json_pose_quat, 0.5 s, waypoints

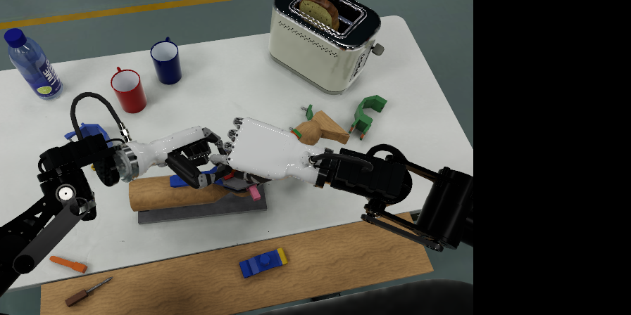R 391 -6 260, -5 62 -79, 37 74 56, 32, tips -59 123 176, -65 178 194, -64 126 142, -82 132 131, -102 138 120. L 395 0 255, -47 -81 -36, 88 -46 -13, 13, tips 20 128 183, 22 179 192, 28 136 142, 50 141 136, 71 145 129. Camera 98 30 867, 46 -8 -89, -17 -99 0
{"right": {"position": [0.391, -0.006, 0.260], "rotation": [0.085, -0.172, -0.929, -0.316], "gripper": 0.032, "thumb": [-0.059, 0.123, 0.176], "index": [-0.065, 0.178, 0.194], "middle": [-0.064, 0.126, 0.142], "ring": [-0.082, 0.132, 0.131], "little": [-0.102, 0.138, 0.120]}, "left": {"position": [0.395, 0.000, 0.255], "rotation": [0.247, 0.685, 0.458, -0.511], "gripper": 0.013, "thumb": [0.020, 0.128, 0.183], "index": [0.022, 0.179, 0.192], "middle": [0.028, 0.136, 0.142], "ring": [0.050, 0.141, 0.136], "little": [0.071, 0.145, 0.129]}}

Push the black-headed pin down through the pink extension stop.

{"right": {"position": [0.392, -0.003, 0.257], "rotation": [0.083, -0.169, -0.930, -0.315], "gripper": 0.000, "thumb": [-0.058, 0.128, 0.174], "index": [-0.066, 0.167, 0.193]}, "left": {"position": [0.395, 0.001, 0.254], "rotation": [0.248, 0.684, 0.458, -0.511], "gripper": 0.000}}
